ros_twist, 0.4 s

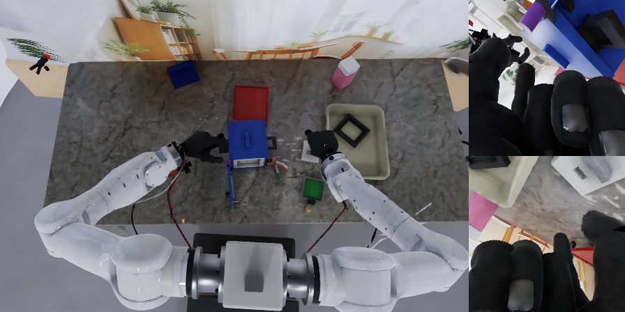R 471 -227 105, 29 28 -91, -95 0 -30, 24, tips -9 -126 211, -1 -153 199, -25 -123 111, 3 -113 108, 6 -116 93. L 383 89 181, -38 -90 -23, 92 -39 1, 20, tips 19 140 195, 29 164 185, -4 137 98, 19 125 96, 23 129 78. Camera -14 32 1277, 34 2 -94, 4 -100 0

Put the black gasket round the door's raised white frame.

right_twist: {linear: {x: 0.061, y: -0.122, z: -0.046}, angular: {x: 0.29, y: 0.18, z: -0.60}}
right_gripper: {position: 0.028}
right_thumb: {thumb_x: 0.000, thumb_y: 0.000, thumb_z: 0.000}
right_index: {index_x: 0.000, index_y: 0.000, index_z: 0.000}
right_middle: {middle_x: 0.000, middle_y: 0.000, middle_z: 0.000}
right_ring: {ring_x: 0.000, ring_y: 0.000, ring_z: 0.000}
right_little: {little_x: 0.000, little_y: 0.000, little_z: 0.000}
left_twist: {linear: {x: 0.000, y: 0.000, z: 0.000}, angular: {x: 0.00, y: 0.00, z: 0.00}}
left_gripper: {position: 0.023}
left_thumb: {thumb_x: 0.000, thumb_y: 0.000, thumb_z: 0.000}
left_index: {index_x: 0.000, index_y: 0.000, index_z: 0.000}
left_middle: {middle_x: 0.000, middle_y: 0.000, middle_z: 0.000}
left_ring: {ring_x: 0.000, ring_y: 0.000, ring_z: 0.000}
left_little: {little_x: 0.000, little_y: 0.000, little_z: 0.000}
